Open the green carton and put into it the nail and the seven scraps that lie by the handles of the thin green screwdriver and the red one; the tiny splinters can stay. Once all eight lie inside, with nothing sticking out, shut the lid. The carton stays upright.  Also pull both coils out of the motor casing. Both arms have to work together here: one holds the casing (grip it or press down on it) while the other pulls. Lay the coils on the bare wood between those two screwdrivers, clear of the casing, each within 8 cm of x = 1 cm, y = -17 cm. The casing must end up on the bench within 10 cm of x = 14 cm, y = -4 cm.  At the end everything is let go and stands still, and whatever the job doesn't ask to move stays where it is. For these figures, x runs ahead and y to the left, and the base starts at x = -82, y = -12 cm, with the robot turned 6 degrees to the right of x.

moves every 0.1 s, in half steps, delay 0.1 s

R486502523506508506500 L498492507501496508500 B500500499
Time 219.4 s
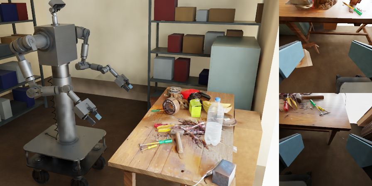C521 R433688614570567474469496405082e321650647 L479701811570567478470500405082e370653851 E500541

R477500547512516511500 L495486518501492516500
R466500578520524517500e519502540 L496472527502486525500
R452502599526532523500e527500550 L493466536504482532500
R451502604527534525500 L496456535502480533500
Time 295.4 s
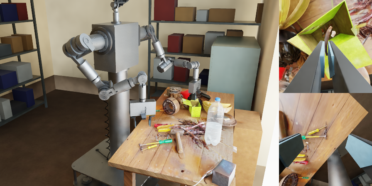C521 R506682586500600500402500482082e449634599 L613695724500600499446500416005e562625762 E500541

L500574504
L498576501
L498562501
L497548502
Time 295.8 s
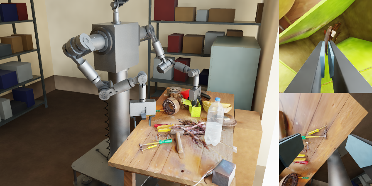C521 R506682586500600500402500482082e449634599 L614710725500600500447500415005e561626759 E500541

L498526501
L500504500
hold
hold
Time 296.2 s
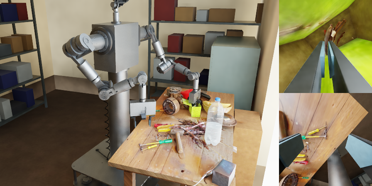C521 R506682586500600500402500482082e449634599 L614715725500600500447500415005e561626757 E500541

hold
hold
L500500500500502500514
L500500500500502500509
R496516509500500500493 L500476500
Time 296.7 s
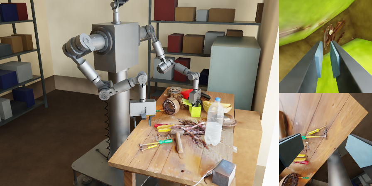C521 R506682586500600500402500482082e449634598 L614715725500600500446500416014e562626757 E500541

R493530516500500500493e481510474 L500452500
R490540519499502503489e476512467 L500424500
R488548516497500502491 L500402500
R487548521500500500488 L494400490499496498500
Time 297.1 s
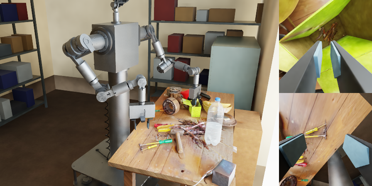C521 R505688590500600499401500483070e446636595 L613702725499600500446499416014e562626760 E500541

R488548523501502502490 L486404480500490500500
R488548523499502503488e482506481 L458442451500460504505
R488548523500500500491e481508472 L434476422501432509505
R488548516498500501488 L423490411497430511507
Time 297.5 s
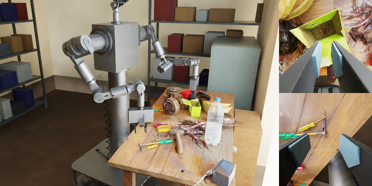C521 R503699595500600500401500484054e441637595 L607686718497600501468500405018e561626756 E500541

R487548521499500503490 L422496409499432510505
R489546525500500500483 L421498412500434512508
R488546523500502500485e491502484 L421496412497434511507
R490540519501502502494e498502476 L444496435500450507500
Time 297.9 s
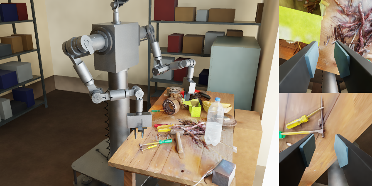C521 R501710600500600500401500484034e438638595 L590685699490599497523499403029e551632739 E500541

R492532509 L461498456499470505500
R497516506 L481500479499486503500
R498504501 L493500495
hold
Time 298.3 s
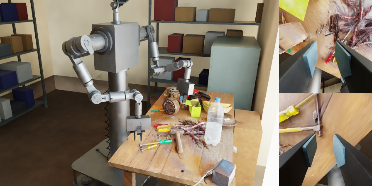C521 R499715602498600500401498485031e438638593 L583684691488599493542499409030e544633730 E500541

hold
hold
R505510504500498500492
R510522506500496500492
R511522507500496500500
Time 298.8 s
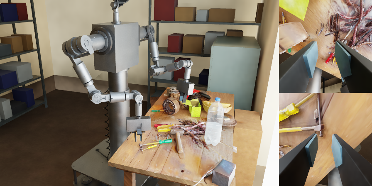C521 R500717603499600500401499484025e439638593 L583684691488599494542499409030e544633730 E500541

R511522507500496500500e518494483
R506512503e512496481
R501502495
hold
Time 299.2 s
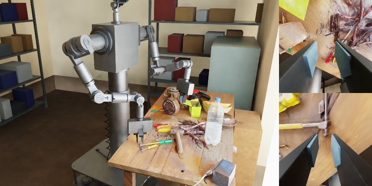C521 R502720605499600500402499482023e441637591 L583684691488599494542499409030e544633730 E500541

hold
R499506498
R498514497
R498516497
R498514497
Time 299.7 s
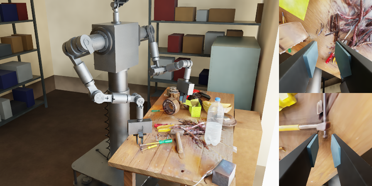C521 R501722604499600500402499482023e442637591 L583684691488599494542499409030e544633730 E500541

R499510498500500500493e505498481
R499506498500500500493e507498475
R499502494497498499488
R499500498497500499489
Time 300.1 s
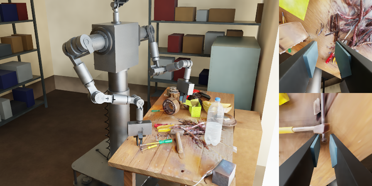C521 R501724603499600500402499481013e442637589 L583684691488599494542499409030e544633730 E500541

R501500502500500500493
R500500500500500500495
R500500500500500500495
hold
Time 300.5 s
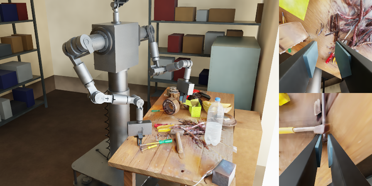C521 R501724603499600499402499481009e442637588 L583684691488599494542499409030e544633730 E500541

hold
R489498497 L491502489
R481498495 L482502478499500503500
R480492498 L465504460497500506500
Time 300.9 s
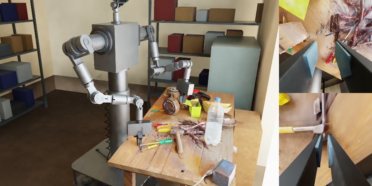C521 R500724603500600499402500481009e441637588 L582685690488599494542500409030e543633730 E500541

R482484497 L454506448497500506500
R486462499e487502478 L448506442497500506500e492500486
R488442500e490502475 L446506439497500506500e497498490
R507452512496470493491 L448508442497502506500
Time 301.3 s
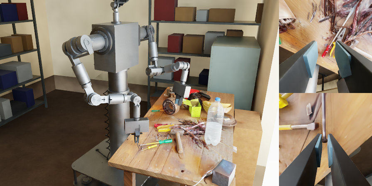C521 R496718603499600499402499481009e437638585 L572686678483598491542499409030e540633725 E500541

R523468528495440487491 L447508441498500508500
R531480538494424485491 L446508439498500508500
R537486543491416484491 L446506439497500506500e503494485
R538486545490416483491 L446506439497500506500e510492490
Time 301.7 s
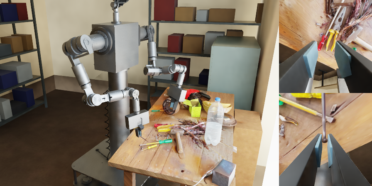C521 R501711609509600497422506438009e439638582 L560688664477597489542499409030e537632719 E500541

R538488545493416483491 L451508443497502506500
R538488545491416484491 L449506440497502506500
R538486545490416483491 L446506439497500506500
R538486545492414482491 L448506442497500506500e510486481
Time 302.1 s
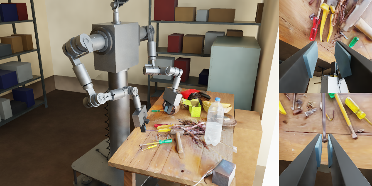C521 R510708620523597502478507403009e445635578 L548690652472595487542500409030e536630714 E500541

R538486542492416482491 L453504446497500506500e520484484
R532488535492434486491 L470504464
R526492524494450490491 L480502477499500503500
R514496513497474495491 L489500488
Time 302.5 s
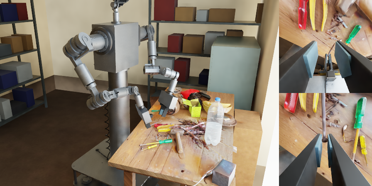C521 R517706629530595513535501406009e452631574 L540691642469594485542499409030e537628710 E500541

Re498502504 Le515496503
Re493504504 Le516496504
hold
hold
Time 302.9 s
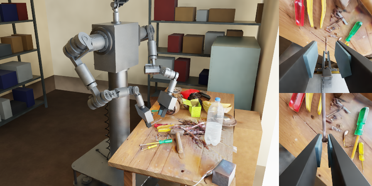C521 R518706630530594514542500409009e454630574 L538691640468593484542499409030e538627710 E500541

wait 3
L494516497500502500495
L488530495500500500495
L486532496
L488532495e524494505
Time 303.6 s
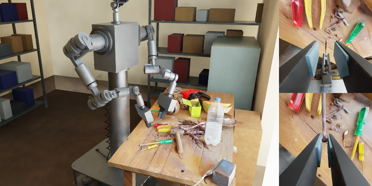C521 R518706630530594514542500409009e454630574 L538695640468593484542499409026e538627710 E500541

L492526498501502502495e532492507
L500520504502502499495
L497508499500500500490
L500502500500500500490
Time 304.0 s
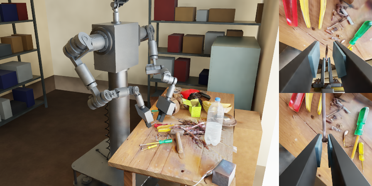C521 R518706630530594514542500409009e454630574 L536700639468593485542500409020e541626710 E500541

L500500500500500500491
L500500500500500500493
L500500500500500500495
L500500500500500500495
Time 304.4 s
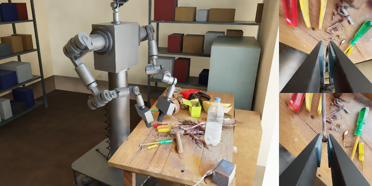C521 R518706630530594514542500409009e454630574 L536700639468593485542500409006e541626710 E500541

hold
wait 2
R500498500500500500517
R500498500500500500517 L500500500500500500505
R495484499500500500509
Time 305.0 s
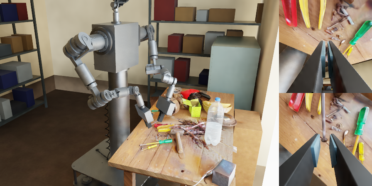C521 R518706630530594514542500409021e453630574 L536700639468593485542499409003e541626711 E500541

R488466495 Le522494506
R479462480501498497500 L515486514500508496500e536492514
R471464466 L532474532502518492500
R460472447502500496500 L548458546501530490500
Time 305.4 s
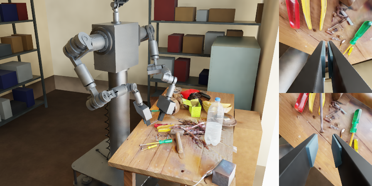C521 R515699628531594514542500409025e450630569 L537698641468594486537499407003e545625712 E500541

R453478430505500493500 L563444561500538488500
R450482425503500494500 L569440567502540487500
R452484429501500495500 L569440567502540487500
R462488446501500495500 L571444567501542486500
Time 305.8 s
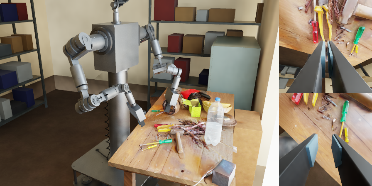C521 R505694614535592516542500409025e438630555 L551686654475597496509498400003e556622719 E500541

R473492462e452496472 L572450569501542486500e537486536
R486496480 L577468578500550488500e533492545
R495500496 L576482579495558491500
L581498585495560491500
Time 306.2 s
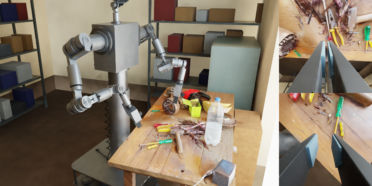C521 R500693607537591517542500409025e429629549 L568677670485599503471498404003e565619728 E500541

L582506586496564493500
L581510585494564494500e529486578
L581512585494562494500e521488580
L577514585494560494500
